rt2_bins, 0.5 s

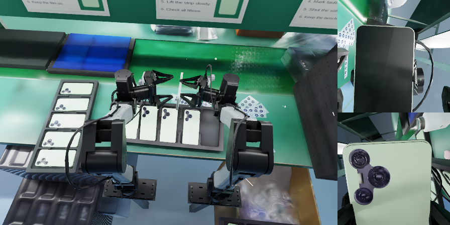R 358 -16 210, 29 96 -7, -22 0 -98, 71. L 350 38 221, 36 -93 -7, 24 2 97, 97. Camera -126 16 832, 51 2 -86, 7 -100 1

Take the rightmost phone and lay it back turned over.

0 128 128 128 128 128 128 100 128 128 128 128 129 128 0
